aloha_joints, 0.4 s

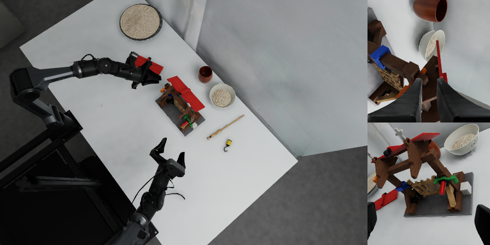R joints 19 74 -23 -27 -27 58, 316 -142 197, 79 51 -34, 23 -76 -61, 99. L joints -12 96 -68 -53 24 -36, 446 130 213, 67 -49 -56, 58 -13 81, 14. Camera 259 -277 1132, 16 20 -97, 77 -64 0
[-0.213, 1.682, -1.183, -0.930, 0.417, -0.633, 0.14, 0.331, 1.289, -0.404, -0.467, -0.478, 1.007, 1.00]

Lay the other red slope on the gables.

[-0.152, 1.738, -1.242, -0.562, 0.551, -0.653, 0.27, 0.246, 1.291, -0.258, -0.522, -0.721, 1.052, 1.00]
